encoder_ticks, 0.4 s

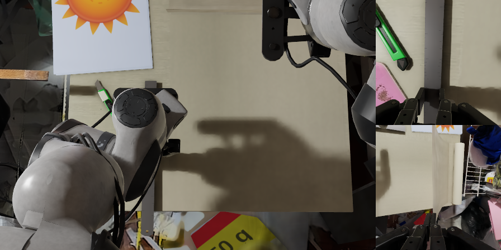R joints 26 -46 16 -141 -12 105 -22, 304 -192 437, 36 -20 -91, 80 -43 41, 3. L joints -26 11 -14 -153 9 162 -21, 304 114 28, -2 1 -100, -48 -88 0, 25. Camera 55 153 1309, 20 -11 -97, -47 -88 0
2344,1530,2232,448,1916,3244,1799,3,1753,2179,1888,309,2152,3896,1813,25

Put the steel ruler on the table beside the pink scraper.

2344,1528,2232,444,1916,3254,1801,0,1735,2213,1912,324,2186,3926,1783,46
